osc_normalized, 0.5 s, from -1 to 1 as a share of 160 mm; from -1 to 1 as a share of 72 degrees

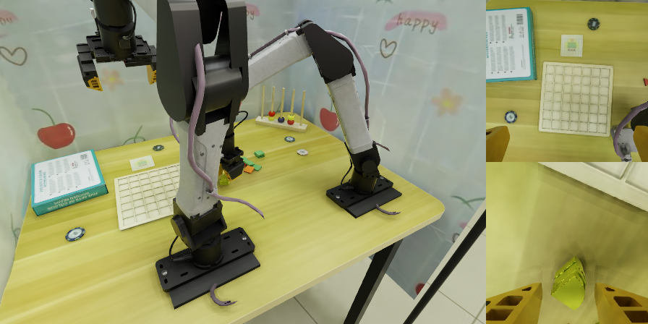R 214 86 33, 0 0 -100, 94 33 0, 40. L 274 281 312, 47 2 -88, 2 -100 -2, 94. Camera -331 327 474, 73 -40 -56, -48 -88 0

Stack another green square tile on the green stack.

[0.121, -0.093, 0.158, 0.074, -0.025, -0.267, 0.15, 0.000, 0.000, 0.000, 0.000, 0.000, 0.000, -1.00]
